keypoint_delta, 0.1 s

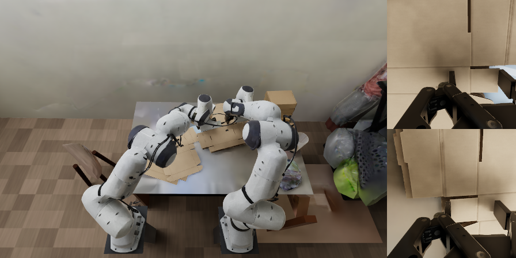R 302 1205 790, -10 100 -3, -96 -10 -27, 61. L 117 1207 733, 10 100 2, -96 10 -26, 60. Camera 1247, 2 86 52, 100 -2 0

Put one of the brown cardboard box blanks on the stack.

R505500503496501497504501500 L511500507496500500505498503
